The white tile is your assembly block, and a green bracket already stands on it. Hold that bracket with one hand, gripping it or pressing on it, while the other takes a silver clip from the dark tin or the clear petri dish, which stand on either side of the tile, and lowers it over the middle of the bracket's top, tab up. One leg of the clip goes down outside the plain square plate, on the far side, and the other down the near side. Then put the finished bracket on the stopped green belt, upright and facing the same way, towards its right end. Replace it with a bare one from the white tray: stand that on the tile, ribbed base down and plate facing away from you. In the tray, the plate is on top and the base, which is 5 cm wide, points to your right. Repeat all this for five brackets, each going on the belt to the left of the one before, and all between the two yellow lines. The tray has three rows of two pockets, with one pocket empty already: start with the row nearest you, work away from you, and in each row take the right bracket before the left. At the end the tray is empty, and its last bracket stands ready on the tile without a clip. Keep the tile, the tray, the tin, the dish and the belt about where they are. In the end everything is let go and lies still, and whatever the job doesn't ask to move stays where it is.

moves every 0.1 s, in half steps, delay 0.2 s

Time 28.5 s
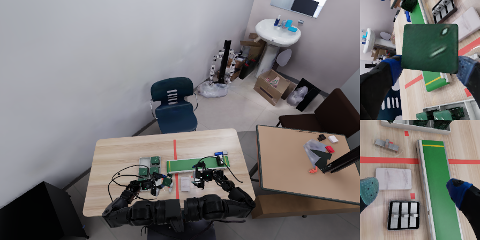C556 R517804349425561525499461592081e580759294 L478811341586546522469582452061e412763286

R444484470516464507500 L522486507537568520490
R444486472516466507500 L522488505537566520490
R451502483508480505500 L522488503535568520490
R458512495504492502500 L522490501535570520490
R456526499e478514529 L514492505521540511490
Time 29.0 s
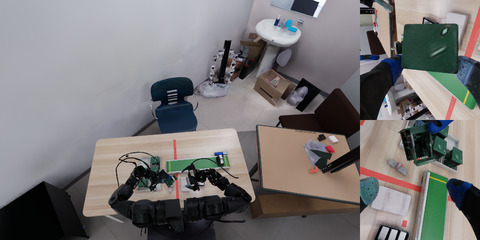C556 R503802343417556509475449583081e577762301 L481811340578562487439579508061e416764300

R452534503e476514534 L506494502506512502490
R456532505500500500495 L498502496e493482510
R462528505500500500495 Le491478511
R476518506500502500488
R486510503500502500491e495494520
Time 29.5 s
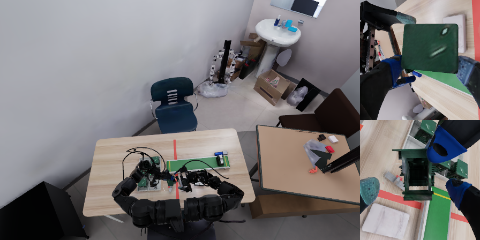C556 R491809343417556508473449582077e571766307 L483810340572567480438574525061e418762308

R494506504502502500460e503484522
R498504504502500498460
R506506504500502498460
R506508500498502498460 Le495488508
R506506500498502498460 Le495488508
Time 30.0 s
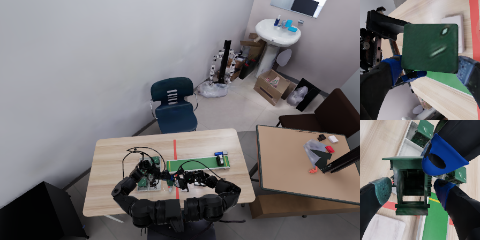C556 R488810344416554508474448581050e569766310 L483810340571567479438574526061e418761308

R506506500498502498460
R506506500
R506506502
R506504502
R504504500
R504504502
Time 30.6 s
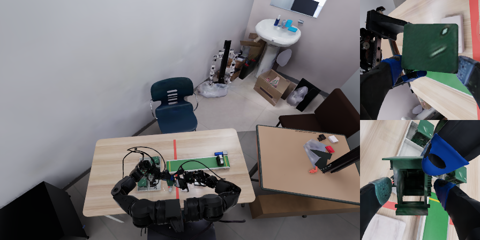C556 R488810344416554508475448582050e569766310 L483810340571567480438574526061e417760309

R504504500
R504504500
R504502500
R502502500
L498500500500500502521
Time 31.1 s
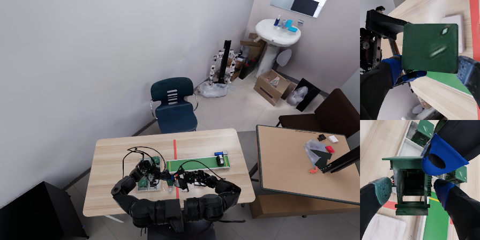C556 R488810344416554508475449582050e569766310 L483810340571567480438574526061e417760309

L498500500500500502521
L498500500500500502516
R486486495502496506490
R486486495502496506490
R490490497
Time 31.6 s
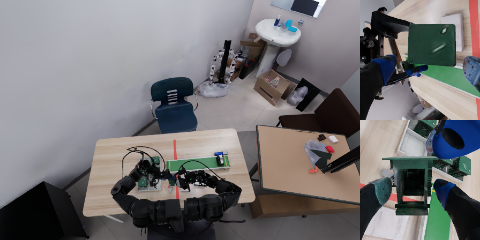C556 R491812344419558510474450582050e570766310 L482810341571567480438574526080e417759309

R492494497
R496496500 L478480507498498500500
L453460515
R514498503494516500490 L452470523490480503500
R530498506486532497490e525482484 L467492518478464507500
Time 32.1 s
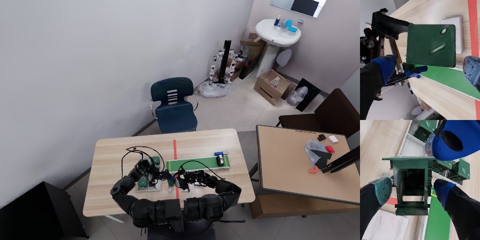C556 R490811344418557509474449582050e570766309 L478806340571567478438574525080e416758308

R538516509478552493490e526488474 L482516505469456510460
R531528510475564490490 L490526501467452510460
R524530504470566494490 L494530498465452508465
R524528508470566494490 L496530498465454508484
R523528510472568494490 L496532498465454510494
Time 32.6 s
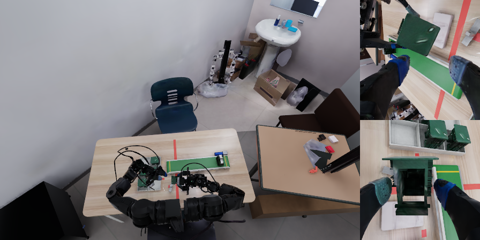C556 R497815344431564533514467593050e572766304 L474808343573568488432570480037e413757304

R524526508472566494490 L498530496465452510500
R524528508470566494490 L498530496465452510500
R523528510470568494490e458540473 L496532496465454508500
R524528508470568494490e452542475 L496532496467454508500
R526532506470568494490 L498532496465454510500e496496496
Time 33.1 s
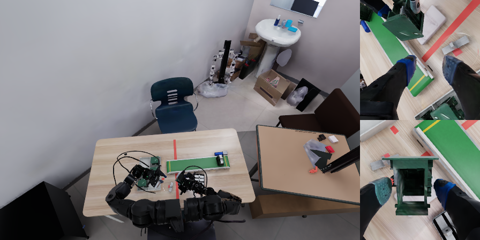C556 R501821344461578549567487573050e567773298 L474816343570571498447550432031e412759300

R528532508470568492490 L502530494465454508500e491478511
R528532508470566492490 L492534493465456514500
R524536508474562492490e429530485 L490536493465456514500
R523536512478558493490e425528483 L496534494465456512500
R510550495480538497490 L496534494465456510500
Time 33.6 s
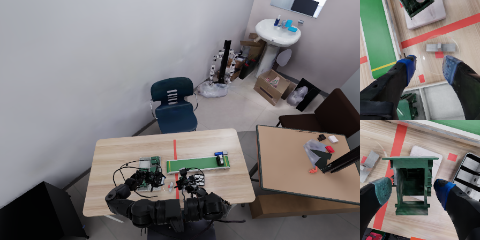C556 R505827346495590542597494525050e553781295 L474823343565576504482521404031e412759299

R505560488486520497490 L501534490465456508500
R505546492494510498490e462508475 L498520498482474507500
R503532492e466508472 L500506500496494504500
R500520494498500500526
R504512498498500498526 L500500504
